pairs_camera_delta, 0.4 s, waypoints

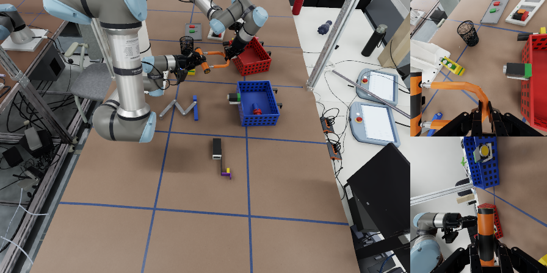R -15 -409 1305, 85 -22 47, -37 40 84, 35. L 129 -446 1384, -41 39 83, 84 -19 51, 16. Camera 1014, 1 -58 -82

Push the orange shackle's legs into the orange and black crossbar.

R: position x=+0 y=+0 z=+0 grip=-35 | L: position x=-5 y=+3 z=+0 rotation rx=-0.5 ry=-1.3 rz=+0.8 grip=-16
